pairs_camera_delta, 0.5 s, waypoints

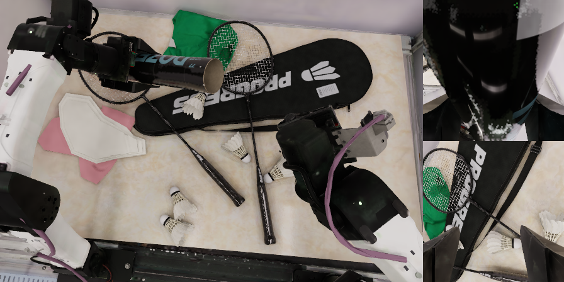R 188 -19 571, 32 -54 78, 54 78 31, 69. L -135 -164 629, 55 -5 83, 16 -97 -16, 62. Camera 771, 0 -25 -97

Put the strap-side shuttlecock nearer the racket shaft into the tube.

R: position x=+22 y=+71 z=+102 rotation rx=-38.9 ry=-6.0 rz=+3.0 grip=+1 | L: position x=-1 y=-5 z=+1 rotation rx=+1.5 ry=+0.4 rz=+1.0 grip=-41
